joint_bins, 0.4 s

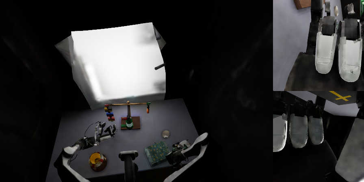R joints -65 -48 32 -71 -88 103, 286 -363 42, 62 22 -75, -34 94 -1, 56, tips 42 107 68, 44 26 76, 27 72 3, 40 72 -13, 54 69 -27. L joints 60 -79 104 48 -72 134, 521 168 88, 92 -27 -27, -28 -96 -1, 65, tips 28 -109 70, 25 -18 73, 28 -67 7, 43 -64 -4, 59 -60 -15. Camera -71 -33 1175, 65 -4 -76, -9 -100 -3

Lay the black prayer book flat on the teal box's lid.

131 167 92 78 136 108 102 128 128 128 128 128 128 128 128 128 128 128 128 128 128 128 128 128 128 128 128 128 195 128 128 128 128 128 128 128 128 128 128 128 128 128 128 128
